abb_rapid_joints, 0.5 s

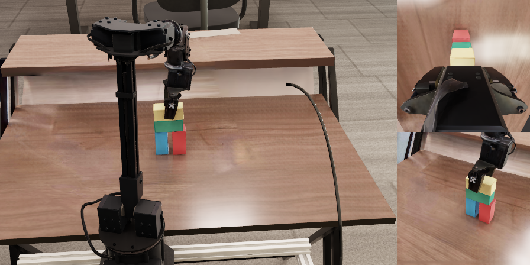R joints -13 8 12 7 72 72, 313 -50 115, -3 12 -99, -100 -4 2, 51. Camera -522 -89 607, 83 -2 -55, -3 -100 0
MoveAbsJ [-12.7,8.0,11.7,7.4,72.4,72.5], vmax, fine, tool0;
g_MoveTo 50.6;

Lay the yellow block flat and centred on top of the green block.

MoveAbsJ [-13.5,4.3,-0.7,6.9,87.5,74.3], vmax, fine, tool0;
g_MoveTo 51.2;
